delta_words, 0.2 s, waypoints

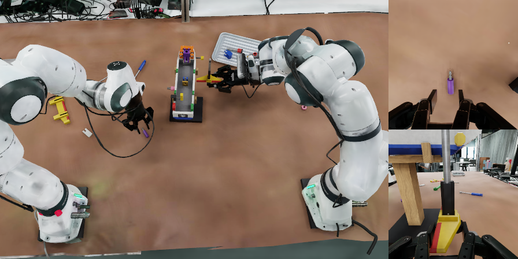R 79 1133 786, -97 26 3, 3 0 100, 48. L -221 1173 562, 13 96 -24, 85 2 53, 40. Camera 1221, 0 90 43, 100 0 0

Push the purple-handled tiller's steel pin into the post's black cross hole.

R up 1 near 1 tipaway 0 close 40 L right 4 down 19 near 2 tipaway 1 tipright 1 open 1
